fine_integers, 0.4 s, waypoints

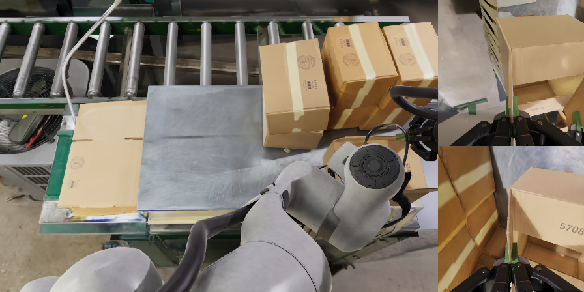R 474 -467 193, 38 31 -87, -92 -1 -40, 3. L 326 -356 194, 18 -40 -90, 98 1 19, 3. Camera 70 10 958, 45 0 -89, -1 -100 0
47382,-46707,19285,-19284,17949,-902,342,32639,-35614,19391,19389,18901,-2069,332

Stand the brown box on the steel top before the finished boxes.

51537,-49739,19195,-18901,17254,-1262,23,36873,-40082,19157,19294,18437,-1328,0
